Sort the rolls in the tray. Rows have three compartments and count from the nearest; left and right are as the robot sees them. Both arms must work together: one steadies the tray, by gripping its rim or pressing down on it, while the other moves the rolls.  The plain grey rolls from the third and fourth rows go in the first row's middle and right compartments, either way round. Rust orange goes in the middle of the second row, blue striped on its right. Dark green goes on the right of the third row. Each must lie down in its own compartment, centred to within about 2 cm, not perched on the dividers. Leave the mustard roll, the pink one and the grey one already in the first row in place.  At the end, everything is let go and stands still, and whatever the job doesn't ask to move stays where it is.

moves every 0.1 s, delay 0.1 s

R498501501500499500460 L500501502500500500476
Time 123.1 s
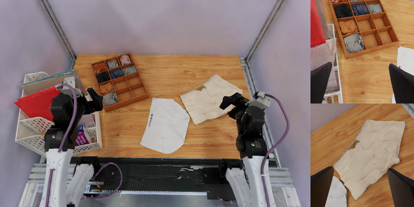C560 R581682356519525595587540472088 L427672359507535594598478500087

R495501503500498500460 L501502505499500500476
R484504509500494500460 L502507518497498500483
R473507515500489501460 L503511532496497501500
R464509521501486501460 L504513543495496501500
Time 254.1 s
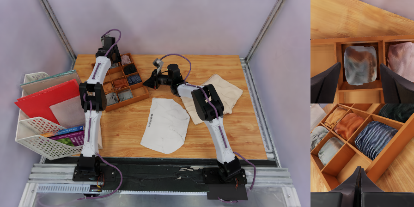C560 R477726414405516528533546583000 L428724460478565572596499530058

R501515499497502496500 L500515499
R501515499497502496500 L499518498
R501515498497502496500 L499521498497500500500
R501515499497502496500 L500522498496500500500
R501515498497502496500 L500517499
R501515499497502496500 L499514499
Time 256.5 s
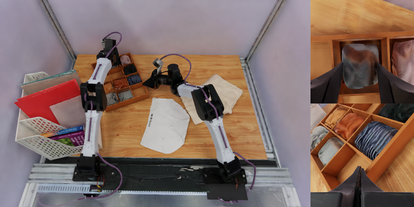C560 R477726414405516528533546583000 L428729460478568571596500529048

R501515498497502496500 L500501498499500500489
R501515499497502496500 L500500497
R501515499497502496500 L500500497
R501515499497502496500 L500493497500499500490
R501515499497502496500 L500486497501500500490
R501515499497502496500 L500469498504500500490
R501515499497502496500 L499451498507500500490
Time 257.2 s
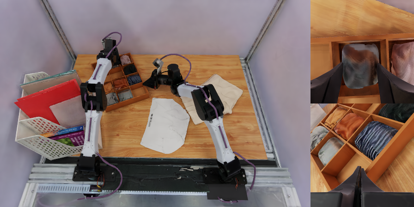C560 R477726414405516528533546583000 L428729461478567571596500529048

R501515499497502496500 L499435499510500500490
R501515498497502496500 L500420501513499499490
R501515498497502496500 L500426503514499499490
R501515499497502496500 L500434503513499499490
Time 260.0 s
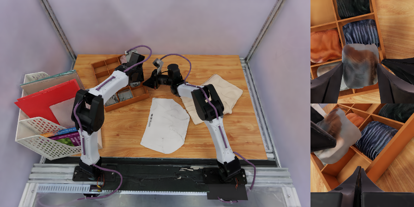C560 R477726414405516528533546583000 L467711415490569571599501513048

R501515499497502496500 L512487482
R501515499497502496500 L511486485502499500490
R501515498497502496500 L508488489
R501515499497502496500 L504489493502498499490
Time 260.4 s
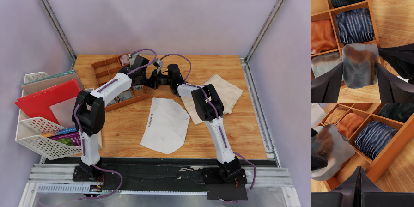C560 R477726414405516528533546583000 L471713410490571570599502512048

R501515498497502496500 L501491496502498499490
R501515498497502496500 L501493496502498499490
R501515498497502496500 L502494497
R501515499497502496500 L502496497
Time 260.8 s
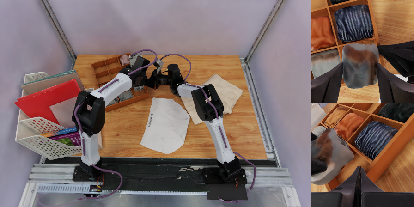C560 R477726414405516528533546583000 L471714409490572569599502512048

R501515499497502496500 L502496498502499499490
R501515499497502496500 L503494500
R501515499497502496500 L504491501503499499490
R501515499497502496500 L504491501503499499490
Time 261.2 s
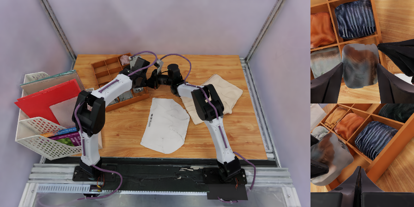C560 R477726414405516528533546583000 L470715408489573568599503513048

R501515499497502496500 L504491501503499499490
R501515499497502496500 L504491501503499499490
R501515499497502496500 L504491501503500499490
R501515498497502496500 L504491501503500499490
R501515498497502496500 L503491502503500499490
R501515499497502496500 L503491502503500499490
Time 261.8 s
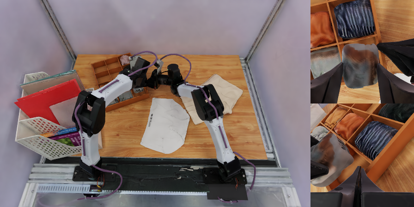C560 R477726414405516528533546583000 L471715408489573568599502513048

R501515499497502496500 L501491502503499499490
R501515498497502496500 L500492502503499499490
R501515499497502496500 L500492502
R501515499497502496500 L500494502
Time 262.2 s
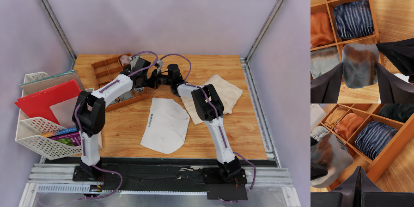C560 R477726414405516528533546583000 L471714408489572569599502513048

R501515498497502496500 L500497501
R501515498497502496500
R501515499497502496500
R501515499497502496500
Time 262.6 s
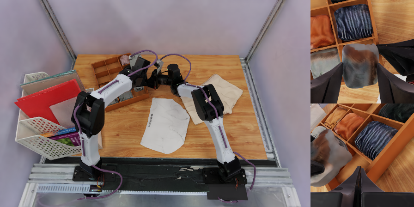C560 R477726414405516528533546583000 L471713409490570570599501514048

R501515499497502496500 L500504501
R501515499497502496500 L500507501499500500490
R501515499497502496500 L500514502497499500490
R501515499497502496500 L500523502496499500490
R501515498497502496500 L500531502494499500490
R501515499497502496500 L499537502493500500490
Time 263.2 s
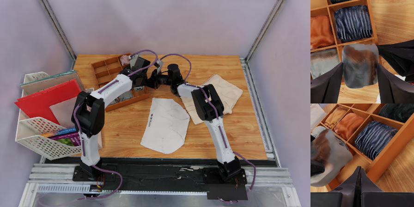C560 R477726414405516528533546583000 L472713409490570571599500514048

R501515499497502496500 L499541501492500501490
R501515499497502496500 L498541500491500500490
R501515499497502496500 L498539498492501500490
R501515499497502496500 L497537498492501500490
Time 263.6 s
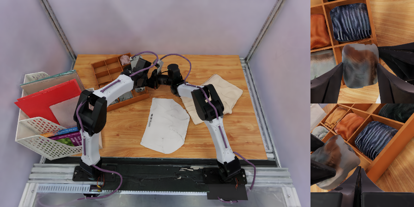C560 R477726414405516528533546583000 L472717410490571570599500515048

R501515499497502496500 L498538497491501500490
R501515499497502496500 L498539497491501500490
R501515499497502496500 L499538496491501500490
R501515499497502496500 L500538496491502500490
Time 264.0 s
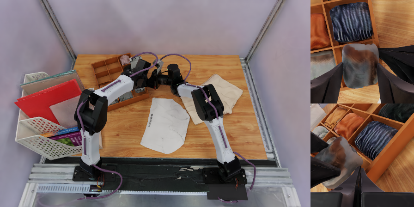C560 R477726414405516528533546583000 L472719411489572569599500516048

R501515499497502496500 L499537496491501500490
R501515499497502496500 L499535496492501499490
R501515499497502496500 L499534495492501499490
R501515499497502496500 L500533495492502499490
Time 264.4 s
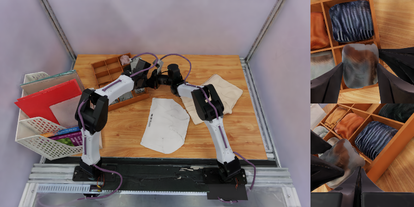C560 R477726414405516528533546583000 L471720411489572568599500516048

R501515499497502496500 L500531495492502500490
R501515499497502496500 L499531496492502500490
R501515498497502496500 L499530496492502500490
R501515499497502496500 L500528495493502500490
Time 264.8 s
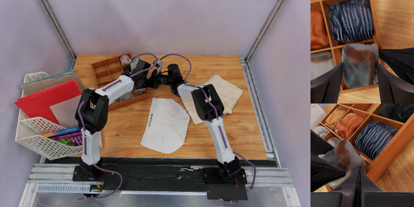C560 R477726414405516528533546583000 L471722411489573568599501516048

R501515499497502496500 L502522495494502500490
R501515499497502496500 L502511497497501499490
R501515499497502496500 L500496501
R501515498497502496500 L498496500
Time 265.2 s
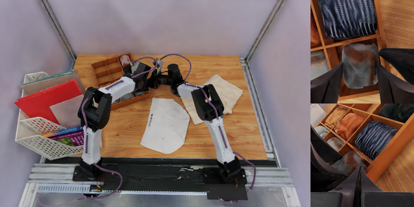C560 R477726414405516528533546583000 L472729410490577563599501514048

R501515498497502496500 L498496499
R501515498497502496500 L498496499
R501515499497502496500 L498497499
R501515499497502496500 L498497499
R501515499497502496500 L498497499
R501515498497502496500 L498497499
R501515498497502496500 L498497499
R501515499497502496500 L499497499
R501515499497502496500 L499494499500500501514
R501515499497502496500 L499491499501500501513
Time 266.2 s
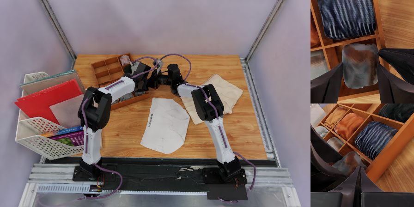C560 R477726414405516528533546583000 L472729410491577563599500514049

R501515498497502496500 L499485500502500501511
R501515498497502496500 L500476503505500501500
R501512499497502496500 L501465504507500501500
R501509499497502496500 L502455505510500500500
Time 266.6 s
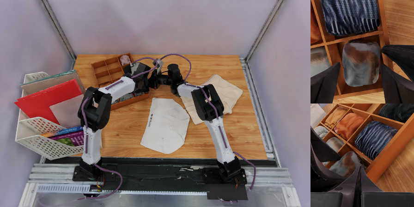C560 R477726414405516528533546583000 L471730408489578561599502514060

R501494499497504496500 L501447500513501501500
R501480498497505496500 L500442496516503501500
R501465499497506496500 L495442483520506501500
R500451499499506497500 L490447470522509502500
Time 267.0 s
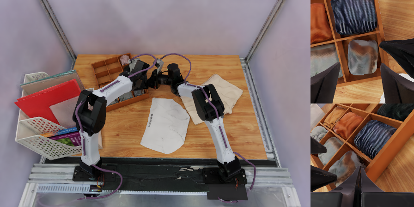C560 R478725414406519530535547581000 L470719406491574567599500514060

R498448498501504499500 L488453468523510503500
R496444498505502502500 L491452475524510502500
R493441499508501504500 L495455484523509502500
R499433492512501506500 L495458484522509502500
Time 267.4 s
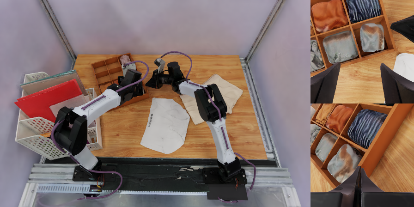C560 R482727414411531533545553572000 L465707393497562578600499505060

R494428493515500508500 L498470492517506502500
R491421498518499510500 L501479498513504502500
R484416508521498512500 L504485506509502501500
R482421509520497512500 L504492507506501502500
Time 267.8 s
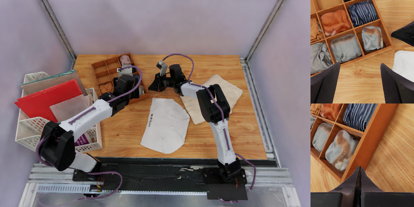C560 R485729410413537534550555567000 L463700389502552585600499499060

R482423508520497511500 L504494505505501502500
R482423508520497511500 L504495505505501501500
R482425508519497511500 L503496504504500501500
R493428501518499510500 L498488492507503501500
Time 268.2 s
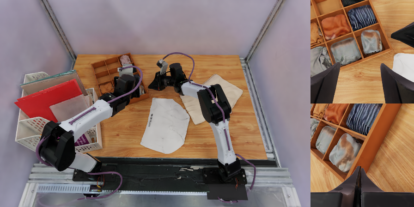C560 R485725410413534535549554569000 L464698389502549587600500498060

R496443500515499509500 L496489491506502501500
R509459488511502506500 L496489489506503500500
R518479481505504503500 L498485495505502499500
R525493476501505501500 L499489497504501499500
